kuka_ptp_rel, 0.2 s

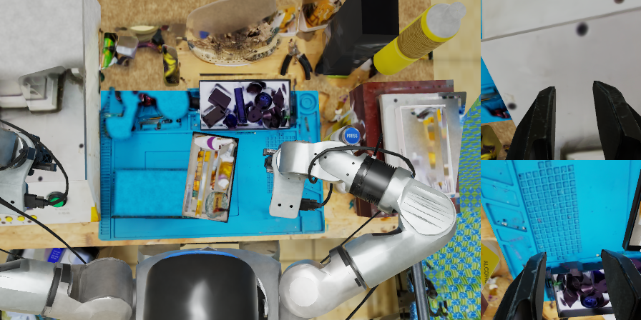R joints -94 -79 95 -32 -6 -21 67, 194 -138 109, 1 -1 -100, 14 99 -1, 37. L joints -137 89 -127 7 60 -91 -6, 205 279 153, -1 1 -100, 15 99 0, 22. Camera 146 -1 901, 7 -8 -99, -1 -100 8

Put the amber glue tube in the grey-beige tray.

R: PTP_REL {A1 -0.14, A2 -0.09, A3 -0.04, A4 -0.23, A5 0.21, A6 -0.17, A7 0.28}
R: GRIP(36.1)
L: GRIP(22.7)
